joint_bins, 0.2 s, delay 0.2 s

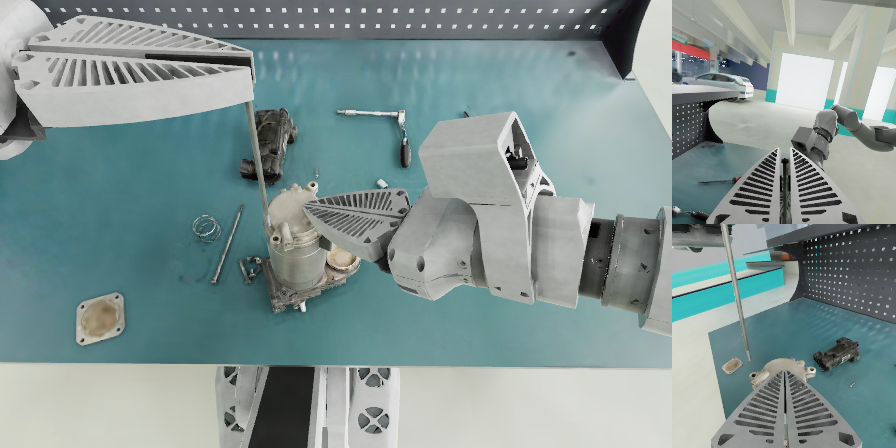R joints -98 -52 14 -138 53 -55 33, 427 -63 229, 39 78 -49, 84 -52 -16, 0. L joints -37 74 146 -120 -87 -16 -44, 426 -20 405, 7 -99 -11, -98 -9 15, 10. Camera 255 -89 546, 44 1 -90, 2 -100 0

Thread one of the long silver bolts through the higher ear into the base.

128 128 128 128 128 128 128 0 118 122 145 126 127 119 134 0
